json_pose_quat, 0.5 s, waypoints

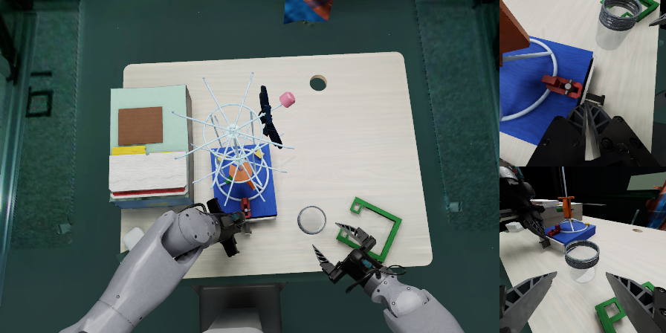R 227 -234 61, 70 56 -44, 63 -78 0, 78. L 269 -17 35, 16 -47 -87, -94 -35 1, 0. Camera 149 -38 1163, 23 -1 -97, -5 -100 0
{"right": {"position": [0.227, -0.234, 0.061], "rotation": [0.177, -0.801, -0.282, -0.498], "gripper": 0.078}, "left": {"position": [0.269, -0.017, 0.035], "rotation": [0.150, 0.795, -0.550, 0.207], "gripper": 0.000}}

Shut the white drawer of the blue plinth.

{"right": {"position": [0.226, -0.233, 0.061], "rotation": [0.182, -0.801, -0.278, -0.499]}, "left": {"position": [0.274, -0.016, 0.037], "rotation": [0.148, 0.796, -0.547, 0.212]}}
